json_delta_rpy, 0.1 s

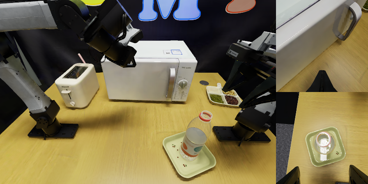R -83 -217 289, -8 57 -82, 99 11 -2, 59. L 117 45 275, 52 -50 -69, -69 -72 0, 0. Camera -326 6 483, 79 4 -61, 4 -100 -2

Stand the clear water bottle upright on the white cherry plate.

{"right": {"position": {"x": 0.4, "y": -0.2, "z": 0.2}, "grip": 0.61}}
